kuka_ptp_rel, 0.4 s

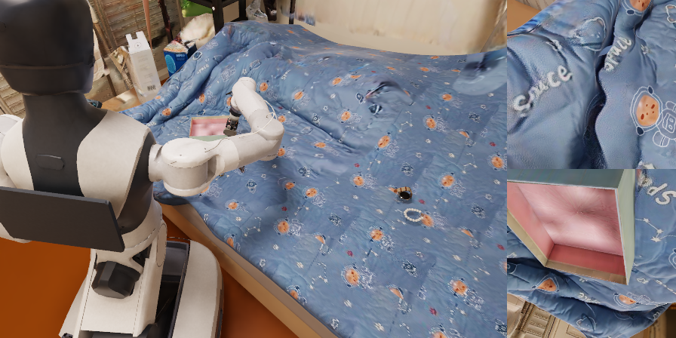R joints -18 -43 8 -69 124 57 -28, 563 -245 118, 26 32 -91, -96 1 -28, 126. L joints 113 -81 -89 -123 80 -2 -26, 451 242 189, 95 -13 -27, -13 -99 0, 126. Camera -482 -467 1012, 66 7 -75, 11 -99 0

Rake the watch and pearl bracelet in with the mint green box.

R: PTP_REL {A1 5.44, A2 -3.90, A3 -8.48, A4 5.22, A5 11.67, A6 -1.89, A7 -4.99}
